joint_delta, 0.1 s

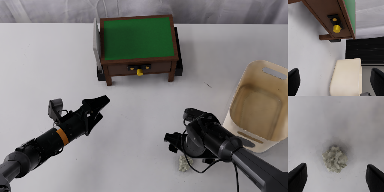R joints 27 99 -61 0 56 53, 257 -121 83, 4 0 -100, -32 -95 -2, 75. L joints -6 94 -30 52 -53 -107, 358 137 159, 69 -66 -29, 10 -31 95, 90. Camera -9 8 972, 45 1 -89, 2 -100 0

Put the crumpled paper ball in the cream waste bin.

R507514502510495492501 L500500500500500500501
